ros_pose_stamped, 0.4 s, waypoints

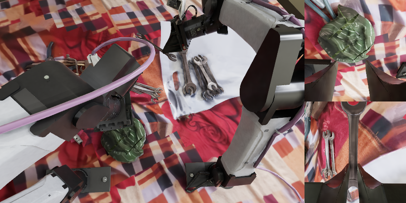R 435 -77 114, 8 85 -51, 79 -37 -49, 13. L 168 76 165, 19 -2 -98, 10 -99 4, 45. Camera 104 -8 584, 27 -3 -96, -4 -100 2
right_pose: {position: {x: 0.4346, y: -0.0765, z: 0.1143}, orientation: {x: -0.789, y: -0.367, z: -0.250, w: 0.424}}
right_gripper: {position: 0.0125}
left_pose: {position: {x: 0.1675, y: 0.0763, z: 0.1646}, orientation: {x: 0.994, y: 0.052, z: 0.092, w: 0.015}}
left_gripper: {position: 0.0451}

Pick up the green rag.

right_pose: {position: {x: 0.4346, y: -0.0764, z: 0.1145}, orientation: {x: -0.789, y: -0.367, z: -0.250, w: 0.424}}
right_gripper: {position: 0.0000}
left_pose: {position: {x: 0.1770, y: 0.0946, z: 0.1279}, orientation: {x: 0.990, y: -0.126, z: 0.044, w: 0.045}}
left_gripper: {position: 0.0456}
